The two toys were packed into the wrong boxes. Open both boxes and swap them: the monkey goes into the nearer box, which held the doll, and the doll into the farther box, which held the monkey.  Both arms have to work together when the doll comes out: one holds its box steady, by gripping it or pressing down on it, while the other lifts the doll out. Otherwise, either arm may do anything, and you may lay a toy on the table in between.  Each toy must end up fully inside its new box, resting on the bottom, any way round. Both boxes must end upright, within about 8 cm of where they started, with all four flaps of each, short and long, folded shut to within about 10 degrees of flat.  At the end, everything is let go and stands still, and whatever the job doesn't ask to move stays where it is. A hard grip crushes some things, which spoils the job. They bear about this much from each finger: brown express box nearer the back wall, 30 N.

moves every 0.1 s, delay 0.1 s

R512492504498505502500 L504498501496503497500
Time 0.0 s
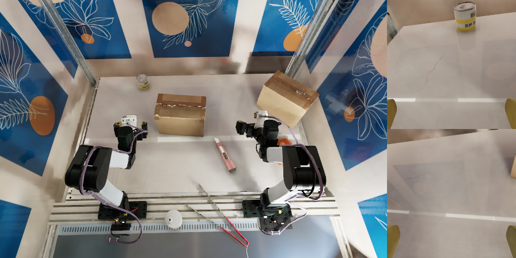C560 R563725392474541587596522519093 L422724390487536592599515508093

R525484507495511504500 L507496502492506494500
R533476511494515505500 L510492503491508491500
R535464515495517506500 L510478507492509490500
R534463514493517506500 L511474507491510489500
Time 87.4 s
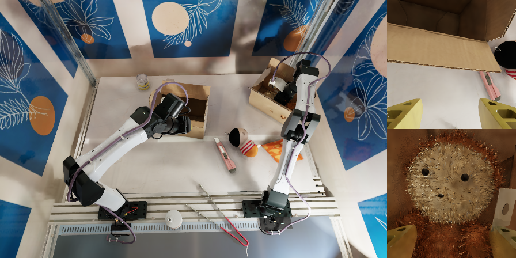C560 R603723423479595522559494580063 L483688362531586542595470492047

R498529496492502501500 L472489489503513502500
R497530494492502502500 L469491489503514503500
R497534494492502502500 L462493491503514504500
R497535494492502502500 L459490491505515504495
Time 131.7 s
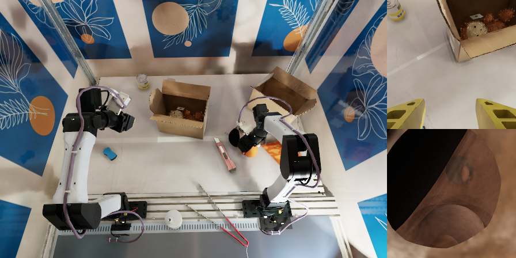C560 R559738365474597502575519563057 L433677367532577555587499451042

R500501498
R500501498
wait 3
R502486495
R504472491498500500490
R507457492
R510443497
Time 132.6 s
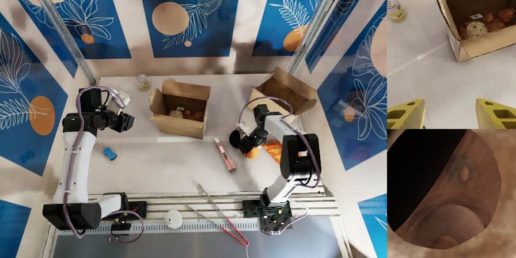C560 R560736362475597497575522562057 L433677367532577555587499451042

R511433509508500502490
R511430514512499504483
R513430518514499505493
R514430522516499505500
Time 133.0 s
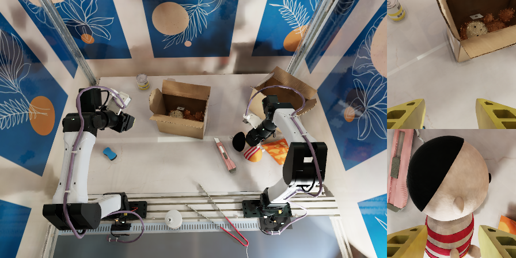C560 R565720364474597501576520561042 L433677367532577555587499451042

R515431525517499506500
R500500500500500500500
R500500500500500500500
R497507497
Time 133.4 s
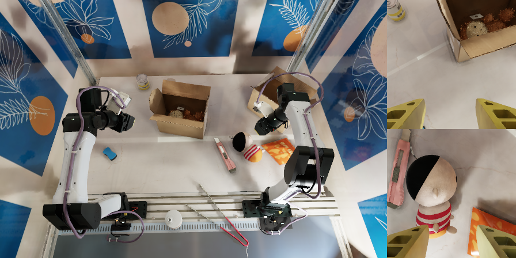C560 R570709368472596507577518561041 L433677367532577555587499451042

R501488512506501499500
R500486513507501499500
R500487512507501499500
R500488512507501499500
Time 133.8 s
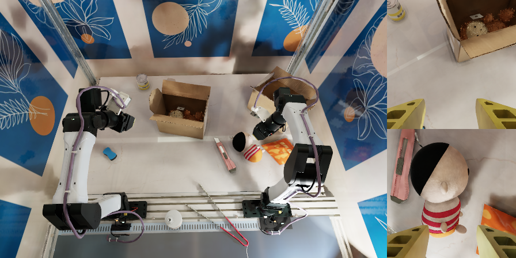C560 R569712366472596503576521561041 L433677367532577555587499451042

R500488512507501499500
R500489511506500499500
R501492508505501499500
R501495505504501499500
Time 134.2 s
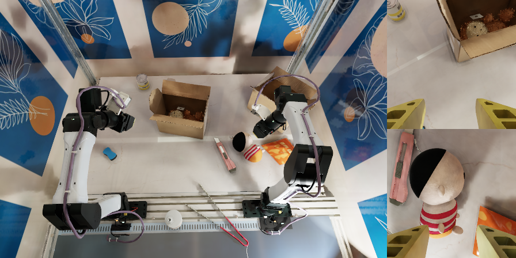C560 R570710368472596506577518562041 L433677367532577555587499451042

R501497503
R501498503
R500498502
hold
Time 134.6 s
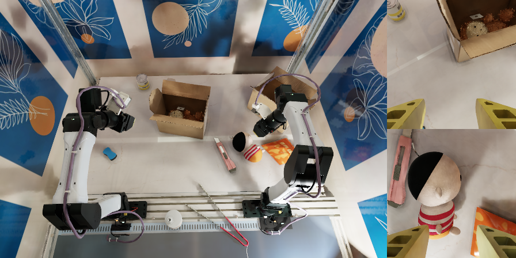C560 R570709369473596508577517561041 L433677367532577555587499451042

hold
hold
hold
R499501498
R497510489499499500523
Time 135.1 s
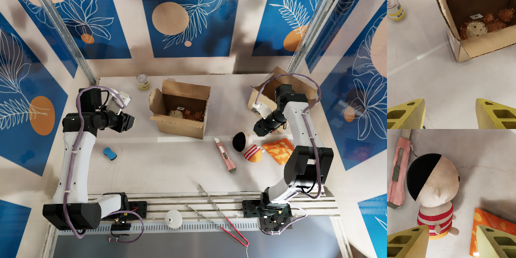C560 R570708369473596509577516561041 L433677367532577555587499451042

R494517482498499500523
R493522477497499500512
R494517485
R497514490499500500523
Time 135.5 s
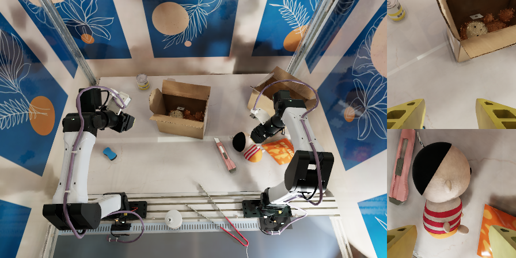C560 R568712364473596507577517562062 L433677367532577555587499451042

R498513491499500500523
R499513489498500501513
R499512489
R499511491
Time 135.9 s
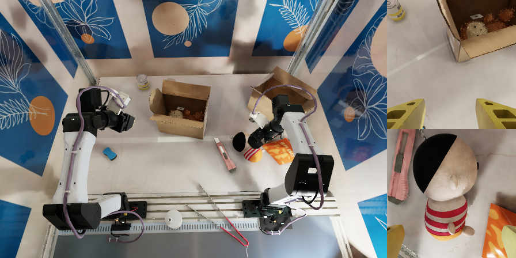C560 R568715361473596507577517562085 L433677367532577555587499451042

R499511491
R499510491
R499510490
R499509492
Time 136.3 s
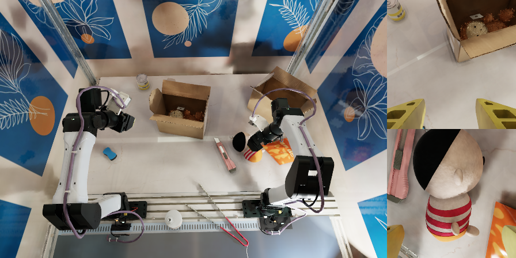C560 R568718359473596508577517562085 L433677367532577555587499451042

R499507494
R499505496
R499505497
R499505496
